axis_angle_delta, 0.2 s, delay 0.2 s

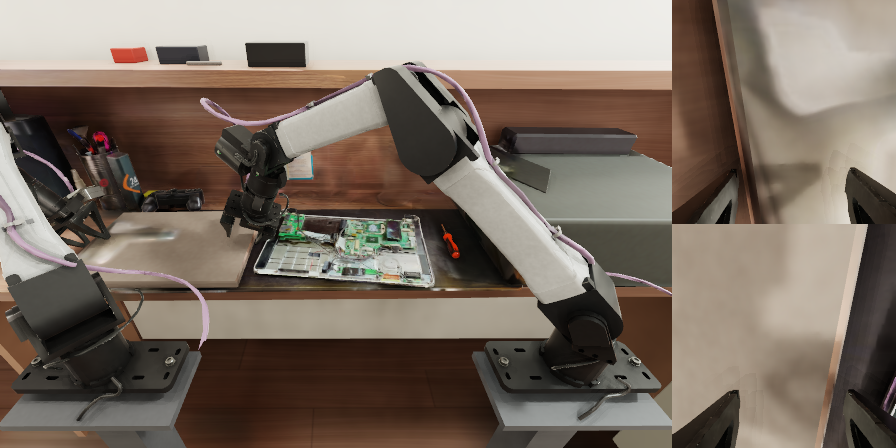R 293 196 41, 20 42 -89, 11 -91 -41, 54. L 298 524 28, 15 -46 -88, -7 -89 45, 54. Camera -249 2 417, 84 0 -54, 0 -100 0

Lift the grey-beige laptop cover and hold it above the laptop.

right position: 0.0 0.1 -1.3; rotation: -0.81 0.58 -0.08 0.6; gripper: 5.4
left position: 0.0 0.0 0.0; gripper: 5.4
